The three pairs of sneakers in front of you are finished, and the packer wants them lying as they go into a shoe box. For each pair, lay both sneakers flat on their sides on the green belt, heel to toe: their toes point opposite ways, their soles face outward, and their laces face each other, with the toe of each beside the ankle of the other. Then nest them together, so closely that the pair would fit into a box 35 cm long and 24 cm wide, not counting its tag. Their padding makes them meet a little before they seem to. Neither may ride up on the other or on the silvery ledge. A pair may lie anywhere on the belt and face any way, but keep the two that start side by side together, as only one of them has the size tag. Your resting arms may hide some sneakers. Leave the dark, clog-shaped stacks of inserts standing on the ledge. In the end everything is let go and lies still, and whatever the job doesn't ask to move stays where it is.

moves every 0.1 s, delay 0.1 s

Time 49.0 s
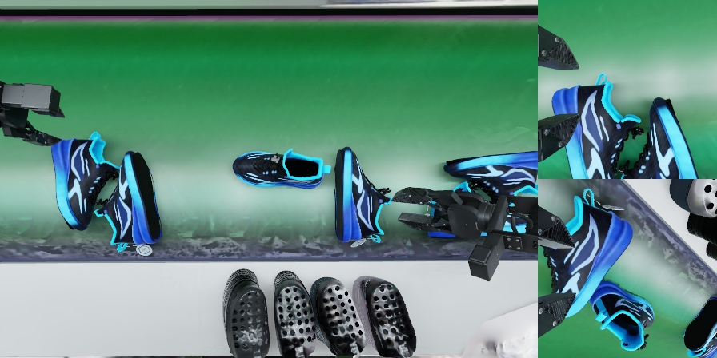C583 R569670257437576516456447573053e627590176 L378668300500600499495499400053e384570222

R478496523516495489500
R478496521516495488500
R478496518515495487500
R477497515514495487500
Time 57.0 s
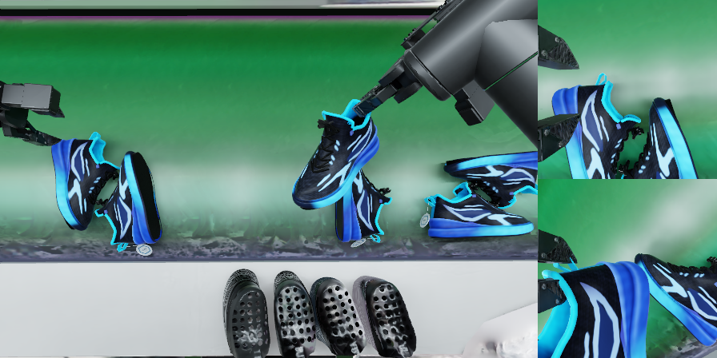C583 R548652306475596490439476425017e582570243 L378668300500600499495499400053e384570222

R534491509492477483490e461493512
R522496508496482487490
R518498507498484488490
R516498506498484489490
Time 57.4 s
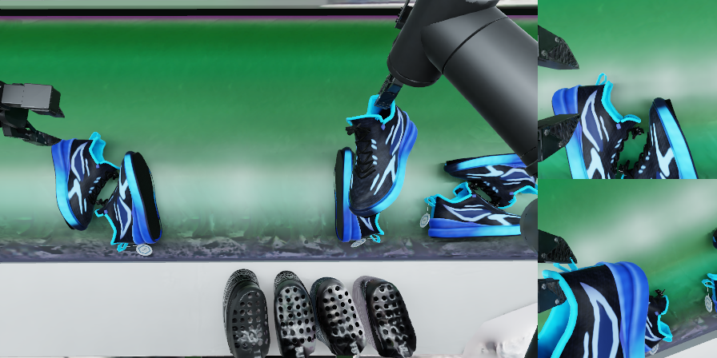C583 R558650308497597476459477412017e569567247 L378668300500600499495499400053e384570222

R515498506499484489490
R515499505500484488490
R514498504500483488490e493487499
R513499504501483488490e495483498
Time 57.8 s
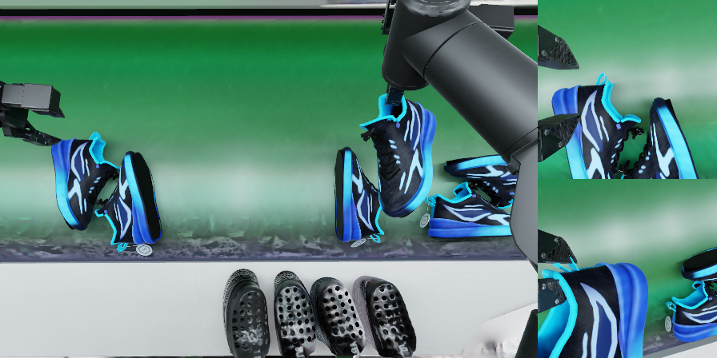C583 R564650310518595475478479405017e565567247 L378668300500600499495499400053e384570222

R516498504502483487490
R515504502503483488490
R514510502504483488490
R516520500504485489490
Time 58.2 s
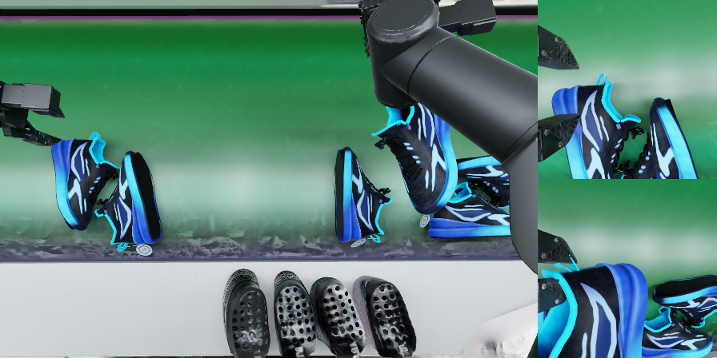C583 R568652311541590486502484401016e564562247 L378668300500600499495499400053e384570222

R516527500504486489490
R514532499503490492490
R511535498502493494490
R510532500502494496490
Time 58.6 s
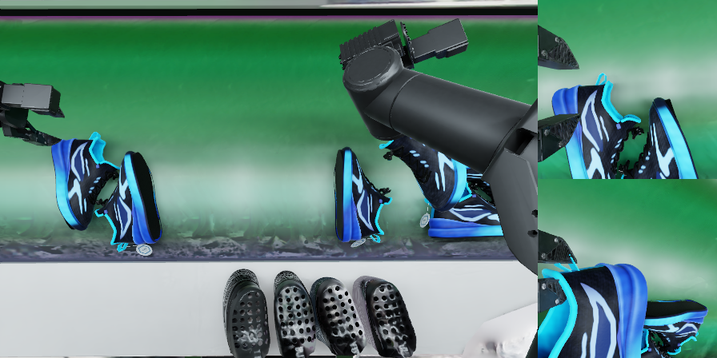C583 R574663310553585498517488402016e564564247 L378668300500600499495499400053e384570222

R509533499502496497490
R509533500
R509534500
R507523502
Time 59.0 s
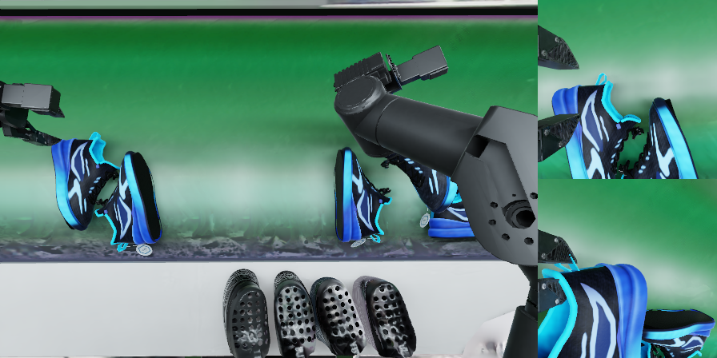C583 R576677309555584502521488403016e564572248 L378668300500600499495499400053e384570222

R506519502
R505518504
R505517503
R504514503
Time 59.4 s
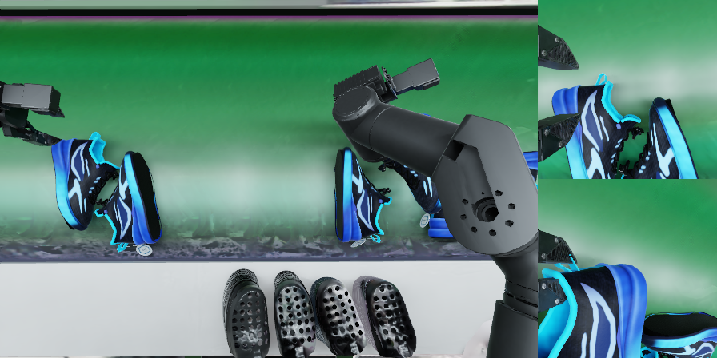C583 R578686309555583501521488403016e563579248 L378668300500600499495499400053e384570222

R503510504
R503507504
R502505505
R502504505
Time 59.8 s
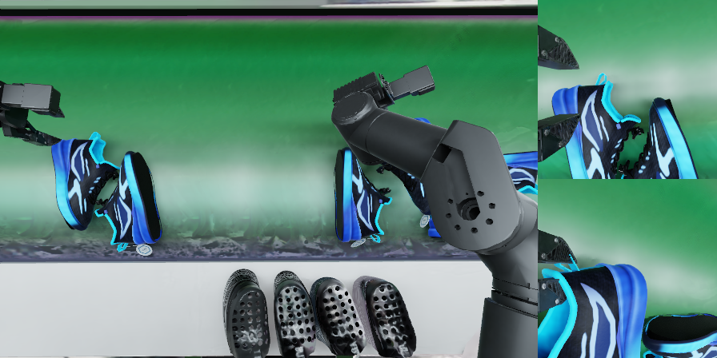C583 R579691308555583501521488403016e562583248 L378668300500600499495499400053e384570222

R502504505
R502504505
R502504505
R501502505
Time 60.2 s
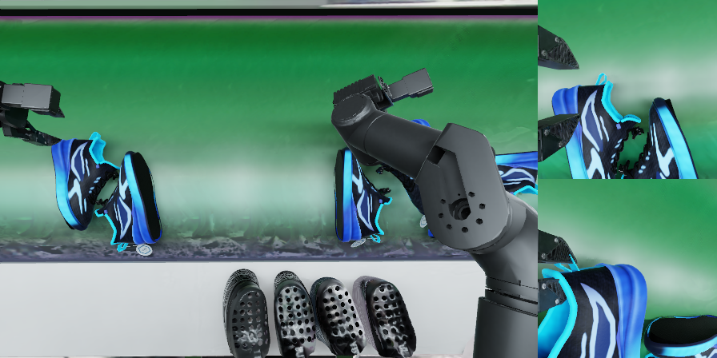C583 R580694308555583501521488403016e562586248 L378668300500600499495499400053e384570222

R501500505
R501498505
R501497505
R501497505
R501497505
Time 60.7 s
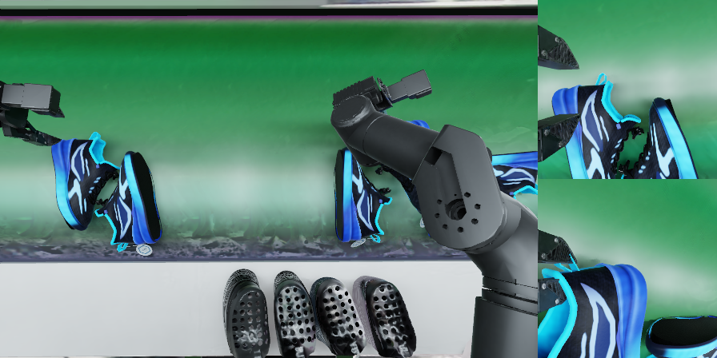C583 R580695308555583502521488403016e562587248 L378668300500600499495499400053e384570222

R501498504
R501498503
R500498502
hold
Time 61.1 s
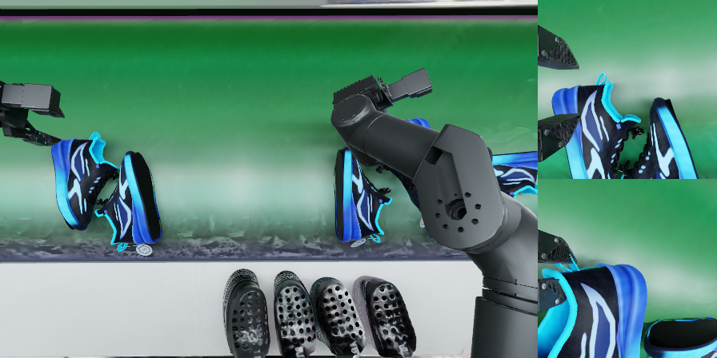C583 R580694309555583502521489403016e561587248 L378668300500600499495499400053e384570222

hold
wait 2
R500504500
R499508500502500500490
R499514499503501500490
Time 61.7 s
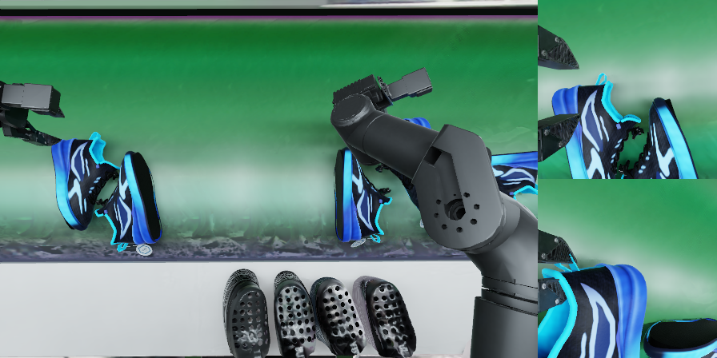C583 R580695310556583504521490403016e561587248 L378668300500600499495499400053e384570222

R498516497
R498514496501501500490
R499511498
R499510498
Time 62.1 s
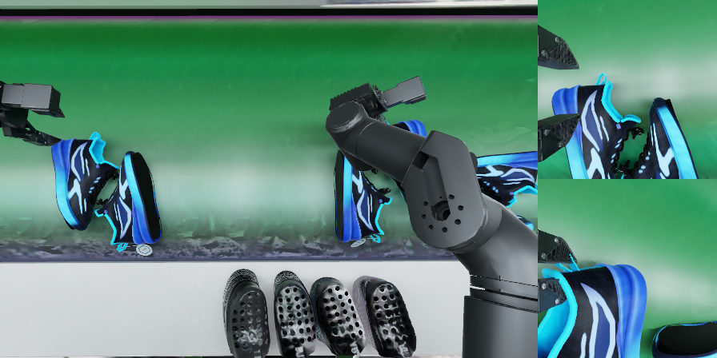C583 R579700310556583506520493402016e560591247 L378668300500600499495499400053e384570222

R499509499
R499508499
R500507499501500500490
R499507499
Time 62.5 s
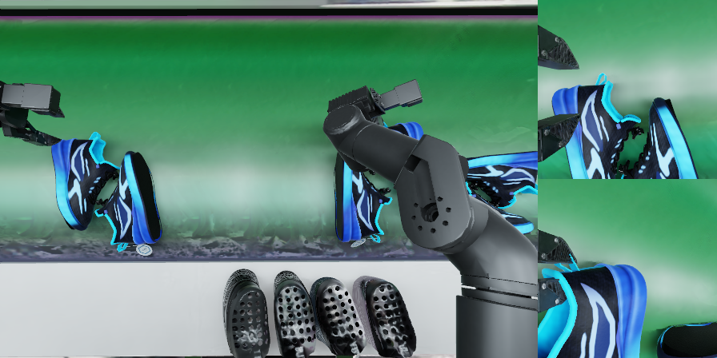C583 R579702309556583506520493402016e558594247 L378668300500600499495499400053e384570222

R499508499
R499507498
R500505498
R500504498
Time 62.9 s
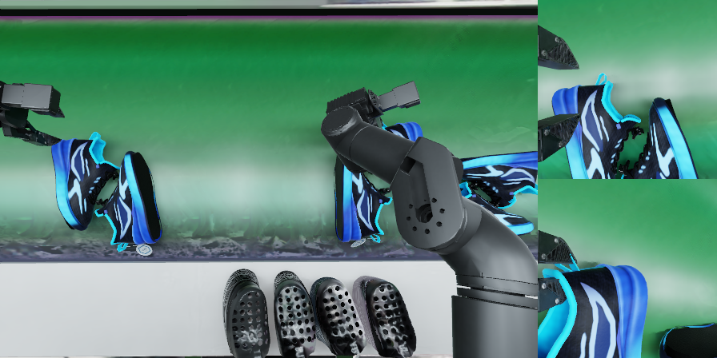C583 R579703310556582506519494402016e558595246 L378668300500600499495499400053e384570222

R500504498
R500504497
R500504497
R500504498
R500504498
R501504497499500501528
R501504497499500501528
R501503498499500500524
R502503496499501500510
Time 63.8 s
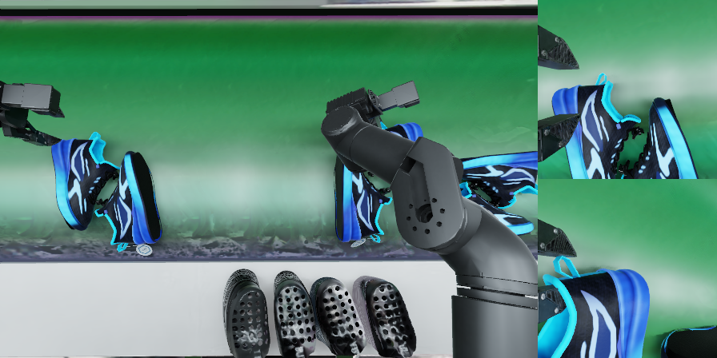C583 R578703310556583507520495402035e558595246 L378668300500600499495499400053e384570222

R501503497
R501502497
R501502497
hold
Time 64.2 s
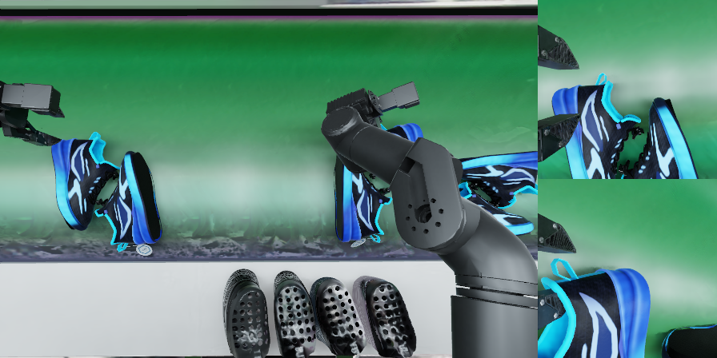C583 R578704310556583506520494402041e558596246 L378668300500600499495499400053e384570222

R498497500500500500512
R494494500500500500512
R486486501500500500510
R480478504501499500505
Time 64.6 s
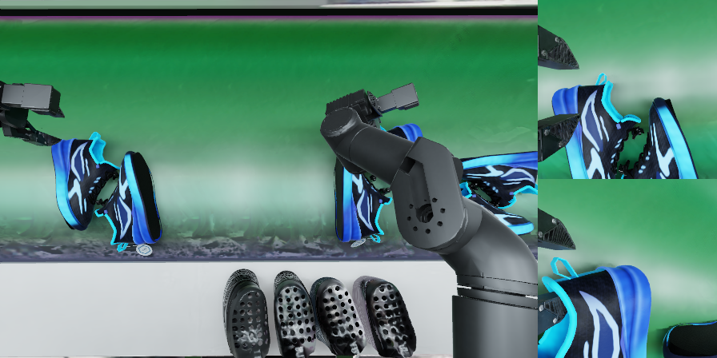C583 R578703308556583505519493402050e558594247 L378668300500600499495499400053e384570222

R478467506501498504500
R480460506500499507500
R492449508500500511500e536453499
R497444507500499515500e548449492
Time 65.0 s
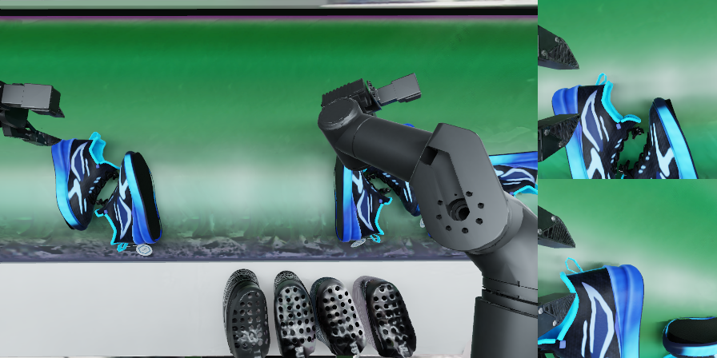C583 R571691308551586503520492402053e562582248 L378668300500600499495499400053e384570222

R503446507501500519500
R503450506500499520500
R507462506500499520500
R507472506500500521500
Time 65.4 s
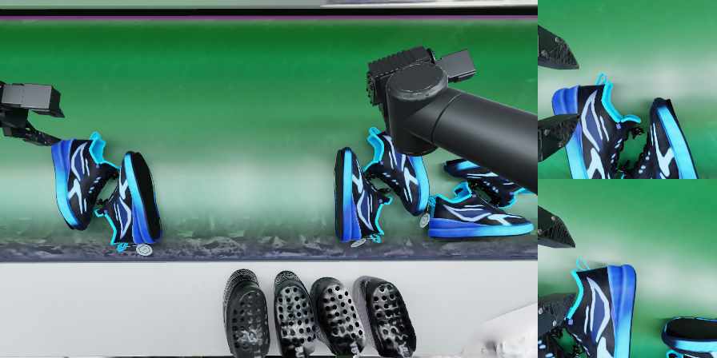C583 R573673308527596501522495403053e582567243 L378668300500600499495499400053e384570222

R507484504500500516500
R508490506501500510500
R504494504500499508500
R504496504500500506500
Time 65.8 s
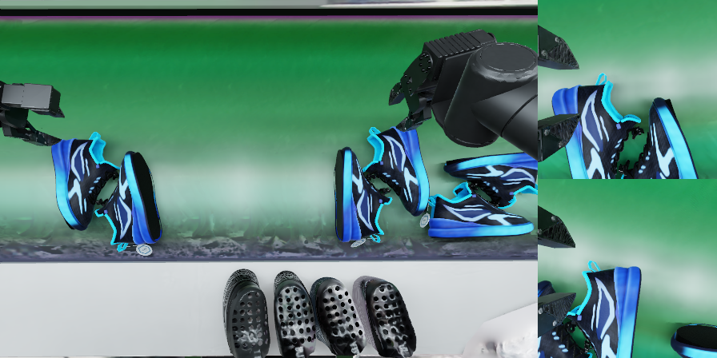C583 R575668308507600499524497403053e593565237 L378668300500600499495499400053e384570222

R505497504501501505500
R504497503501500504500
R503497504
R500497504
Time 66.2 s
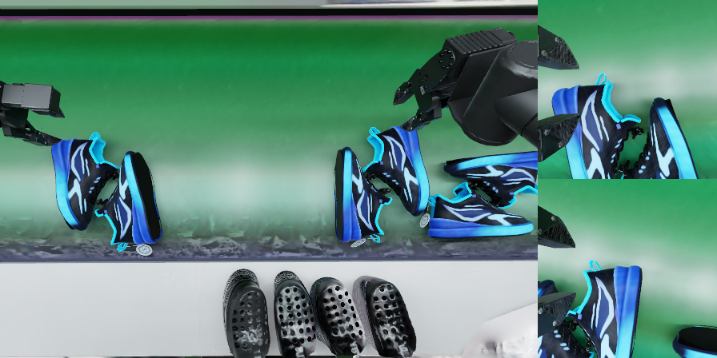C583 R578668308501600498523498403053e596567235 L378668300500600499495499400053e384570222

R498497504
R498497504
R498497504
R498497503
R499498502
R499498502
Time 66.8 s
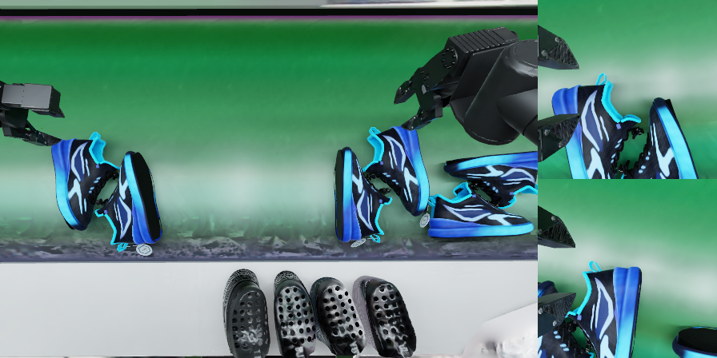C583 R578668309500600499523499403053e596567235 L378668300500600499495499400053e384570222

R499499501
hold
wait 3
R495500493500501501460
R491500486500502501460
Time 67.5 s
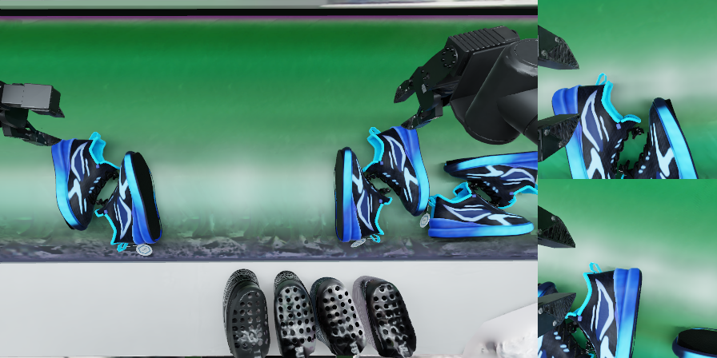C583 R577668309500600499524499403049e596566235 L378668300500600499495499400053e384570222

R486500477499503500460
R483500471499503500473
R481500469500503500485
R482501469500503500500
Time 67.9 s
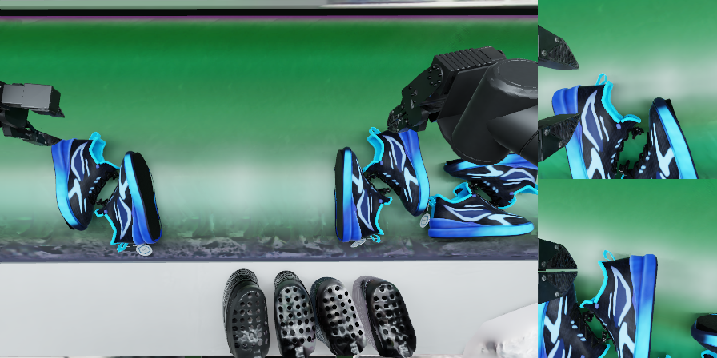C583 R571667300500600499520500402002e599563232 L378668300500600499495499400053e384570222

R481501468499503500500
R481502467499504500500
R487501478
R486502479500502501500
